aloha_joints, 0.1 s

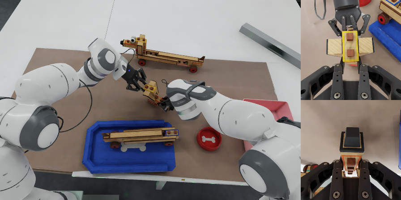R joints 26 15 6 -125 81 162 75, 543 -45 50, 30 57 -76, -89 46 -1, 32. L joints -12 22 -12 -101 -47 118 126, 574 46 131, -17 -68 -71, -88 44 -20, 31. Camera 0 -1 975, 51 1 -86, 6 -100 2
[-0.217, 0.391, -0.205, -1.755, -0.815, 2.061, 2.191, 0.36, 0.454, 0.262, 0.104, -2.187, 1.418, 2.819, 1.316, 0.37]

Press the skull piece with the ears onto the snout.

[-0.233, 0.479, -0.189, -1.621, -0.746, 1.958, 2.073, 0.00, 0.454, 0.262, 0.104, -2.187, 1.418, 2.819, 1.316, 0.00]
